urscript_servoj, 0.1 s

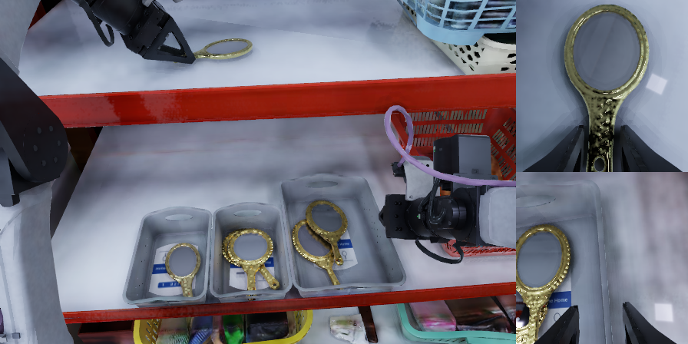R joints -3 77 31 -4 -11 -2, 329 -216 96, 64 16 -75, 9 -99 -13, 29. L joints 1 119 142 -88 37 55, 439 135 347, 34 -60 -73, -88 -47 -2, 24. Camera -81 -11 566, 74 5 -67, 5 -100 -3
servoj([-0.0569, 1.3507, 0.5386, -0.0619, -0.1987, -0.0312]) # right
rq_move(172) # right
servoj([0.0143, 2.0821, 2.4734, -1.5398, 0.6492, 0.9539]) # left
rq_move(187) # left

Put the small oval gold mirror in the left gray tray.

rq_move(171) # right
servoj([0.0483, 2.0496, 2.4808, -1.5435, 0.7386, 0.9418]) # left
rq_move(255) # left
